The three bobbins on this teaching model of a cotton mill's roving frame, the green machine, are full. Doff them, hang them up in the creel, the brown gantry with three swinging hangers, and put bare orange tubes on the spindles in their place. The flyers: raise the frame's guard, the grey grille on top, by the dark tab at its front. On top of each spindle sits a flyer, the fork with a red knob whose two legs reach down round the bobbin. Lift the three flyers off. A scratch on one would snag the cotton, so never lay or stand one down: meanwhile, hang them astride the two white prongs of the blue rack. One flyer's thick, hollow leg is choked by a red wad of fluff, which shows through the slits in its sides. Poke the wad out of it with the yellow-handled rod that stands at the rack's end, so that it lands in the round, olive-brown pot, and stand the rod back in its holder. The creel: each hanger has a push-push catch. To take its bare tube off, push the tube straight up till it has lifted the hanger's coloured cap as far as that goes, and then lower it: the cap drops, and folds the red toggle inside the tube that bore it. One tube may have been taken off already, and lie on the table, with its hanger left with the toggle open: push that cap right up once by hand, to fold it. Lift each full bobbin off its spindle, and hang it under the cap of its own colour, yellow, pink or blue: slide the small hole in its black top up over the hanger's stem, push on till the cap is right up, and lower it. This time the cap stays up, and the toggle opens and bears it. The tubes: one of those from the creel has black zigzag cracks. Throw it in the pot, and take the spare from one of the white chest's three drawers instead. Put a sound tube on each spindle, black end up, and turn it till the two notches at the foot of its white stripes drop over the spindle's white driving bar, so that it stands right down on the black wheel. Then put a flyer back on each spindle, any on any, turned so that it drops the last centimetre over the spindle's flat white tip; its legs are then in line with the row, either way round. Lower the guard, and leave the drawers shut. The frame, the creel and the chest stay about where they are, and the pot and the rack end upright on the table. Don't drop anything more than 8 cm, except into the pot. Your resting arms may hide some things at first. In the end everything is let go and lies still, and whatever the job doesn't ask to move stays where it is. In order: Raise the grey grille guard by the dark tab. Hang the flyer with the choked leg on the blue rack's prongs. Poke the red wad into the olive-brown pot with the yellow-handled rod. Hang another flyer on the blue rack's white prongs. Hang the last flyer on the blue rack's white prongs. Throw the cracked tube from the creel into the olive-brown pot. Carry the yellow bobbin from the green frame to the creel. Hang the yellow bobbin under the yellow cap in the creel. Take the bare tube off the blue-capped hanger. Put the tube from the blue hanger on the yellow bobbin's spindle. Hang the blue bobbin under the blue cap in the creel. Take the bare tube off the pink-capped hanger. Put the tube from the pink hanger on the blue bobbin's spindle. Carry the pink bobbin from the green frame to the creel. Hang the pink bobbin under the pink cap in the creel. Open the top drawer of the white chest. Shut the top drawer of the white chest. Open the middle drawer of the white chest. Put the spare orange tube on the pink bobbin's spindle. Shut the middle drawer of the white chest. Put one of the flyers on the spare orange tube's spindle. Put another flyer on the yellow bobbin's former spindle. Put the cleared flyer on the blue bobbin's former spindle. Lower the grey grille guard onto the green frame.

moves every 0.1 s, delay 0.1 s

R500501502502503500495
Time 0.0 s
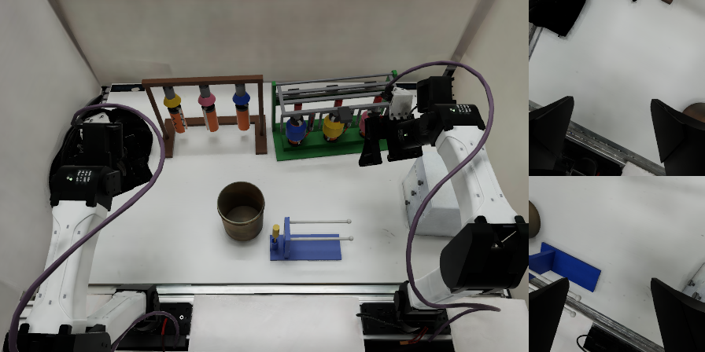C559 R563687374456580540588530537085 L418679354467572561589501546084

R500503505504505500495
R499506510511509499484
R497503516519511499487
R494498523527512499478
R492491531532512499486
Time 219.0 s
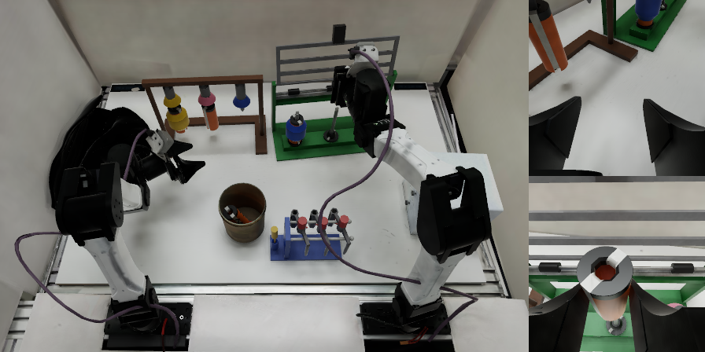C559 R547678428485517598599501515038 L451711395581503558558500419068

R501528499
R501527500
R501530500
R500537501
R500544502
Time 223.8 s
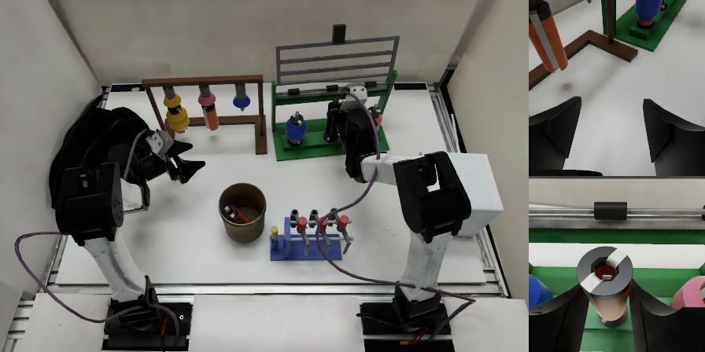C559 R547705427485515598599500515038 L451711395581503558558500419068

R500527499
R501532499
R501532500
R500529500
R500525500
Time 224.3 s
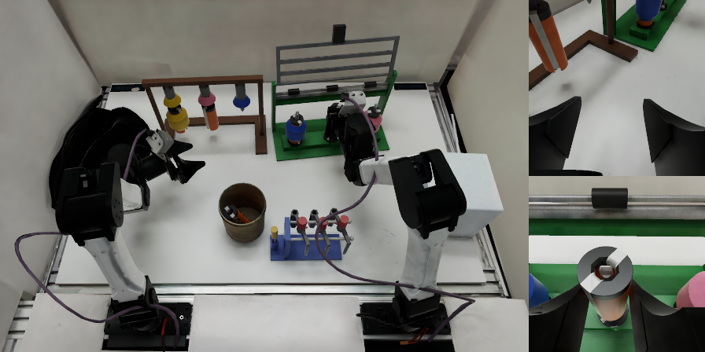C559 R547710427485516598599500515038 L451711395581503558558500419068

R500522500
R501522499
R501523499
R501525499
R501523498
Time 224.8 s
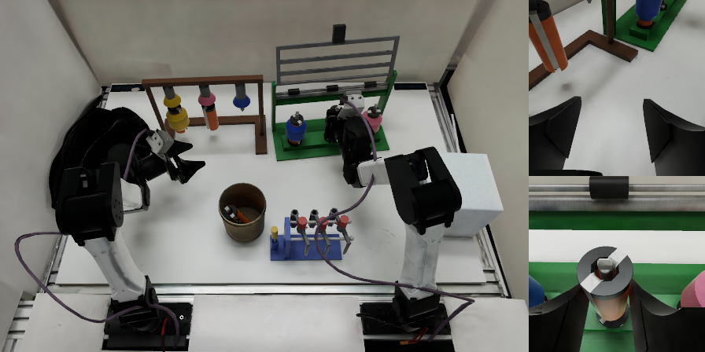C559 R547713428485515598599500515038 L451711395581503558558500419068

R501520498
R501517498
R501515498
R501516498
R501516498
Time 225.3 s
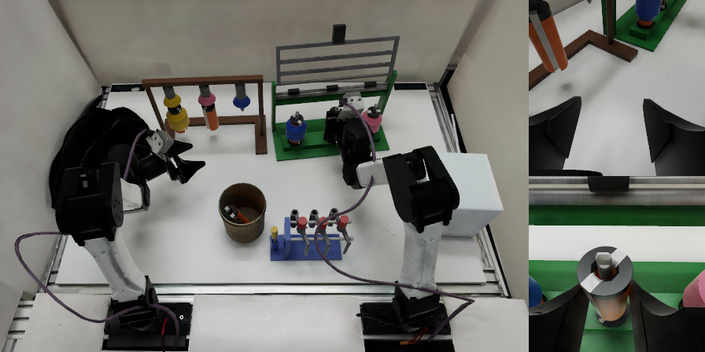C559 R547714428485514598599500515038 L451711395581503558558500419068

R501515498
R501511498
R500505499
hold
hold
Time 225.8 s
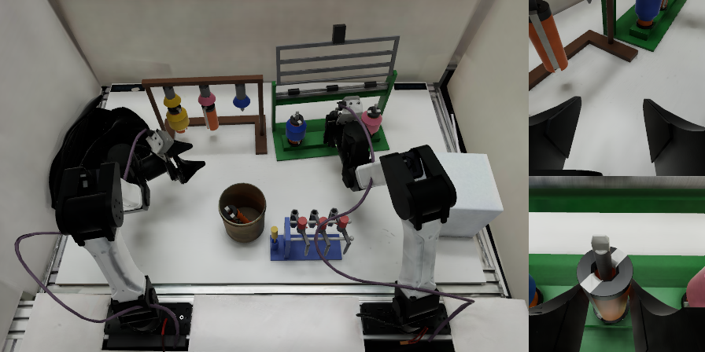C559 R547718428486516598599500515038 L451711395581503558558500419068

R500501500500500500531
R500501500500500500531
R500502500500500500524
hold
hold
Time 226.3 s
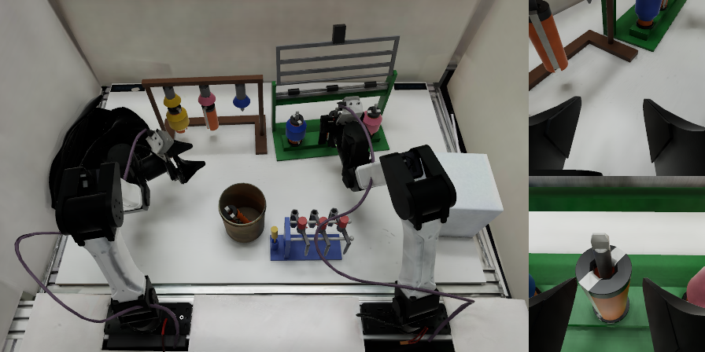C559 R547718427486516598599500515068 L451711395581503558558500419068

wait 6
R501499495 L505498501499500499500
R502498491 L511495503
R503496483 L524491505498502497500
R503489478 L537488506498505496500
R501481482503500501500 L534489505497505497500
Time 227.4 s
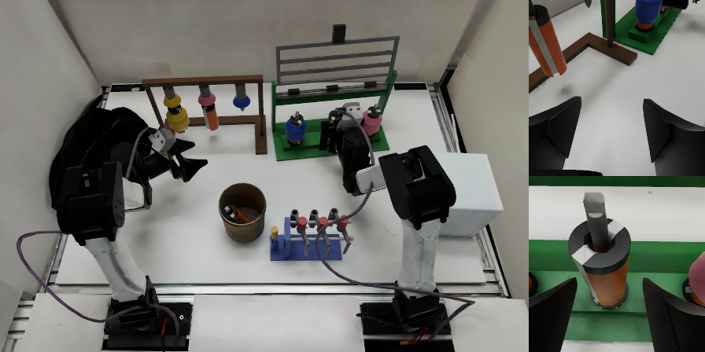C559 R549725422486522597599499515068 L456709396582502557557499418068

R500470486506500502500 L535495506498506497513
R500466490507501502500 L535503507498506498513
R500471486506501502500 L541509508497507498509
R499476487505501502500 L545512510498505499500
R498478490505500502500 L544511514500502500500
